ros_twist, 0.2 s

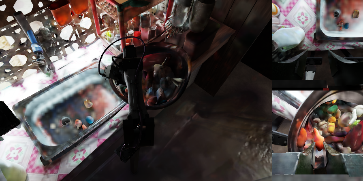R 174 -356 210, 38 -9 -92, 55 -78 31, 19. L 280 152 311, 45 0 -90, 0 -100 0, 59. Camera -199 -4 941, 38 -39 -84, -70 -71 2

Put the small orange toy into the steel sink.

right_twist: {linear: {x: 0.177, y: 0.180, z: 0.100}, angular: {x: 0.19, y: -0.35, z: -0.42}}
right_gripper: {position: 0.013}
left_twist: {linear: {x: 0.000, y: 0.000, z: 0.000}, angular: {x: 0.00, y: 0.00, z: 0.00}}
left_gripper: {position: 0.058}
